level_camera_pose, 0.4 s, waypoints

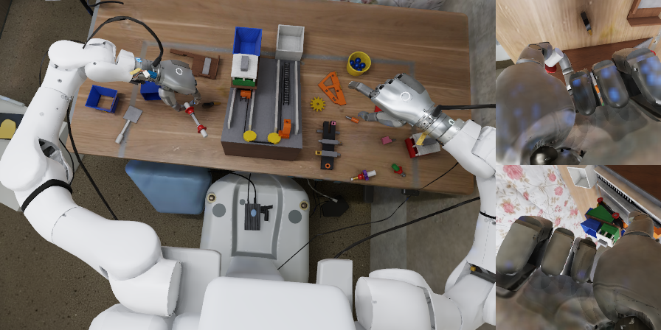R 286 719 314, -20 86 46, 44 50 -74, 63, tips -69 -125 238, -67 -203 238, -29 -143 139, -8 -144 134, 11 -149 126. L -187 881 362, -8 99 -11, 84 13 53, 12, tips -59 156 217, -60 178 219, -33 153 124, -12 156 120, 8 161 112. Camera 1037, 0 98 20, 100 0 0
R572680328480586546544550426063t500500500i500500500m500500500r500500500l500500500 L453720340492599489584513553012t500500500i500500500m500500500r500500500l500500500

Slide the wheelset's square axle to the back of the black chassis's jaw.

R564677326473581552551557436055t501497500i501504500 L459709341497599488584509554000
